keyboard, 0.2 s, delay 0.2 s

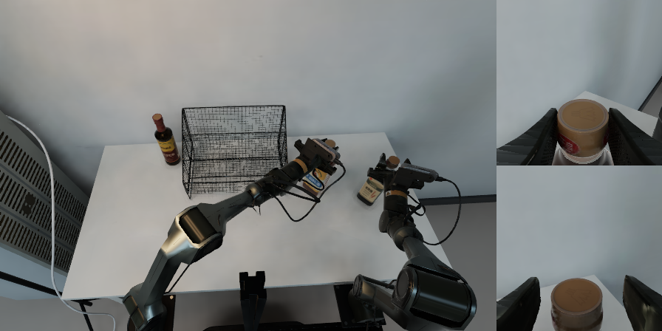R 436 673 480, 31 10 95, 95 0 -31, 62. L 246 662 526, 75 14 65, 66 1 -75, 35. Camera 908, 0 82 57, 100 0 0

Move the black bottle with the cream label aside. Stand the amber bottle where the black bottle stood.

R> a1 w1 x1 L> r4 s1 z35
